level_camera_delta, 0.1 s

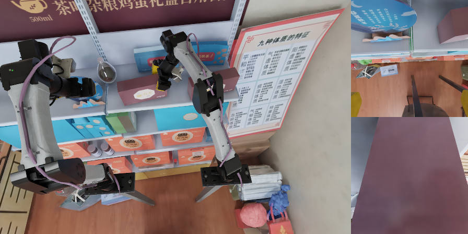R -103 689 562, -57 81 -14, 25 1 -97, 88. L -363 537 391, -3 90 44, 99 -2 10, 94. Camera 1093, -2 88 47, 100 2 0

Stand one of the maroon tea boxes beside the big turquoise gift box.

R499507501500500498490 L500500500500500500501
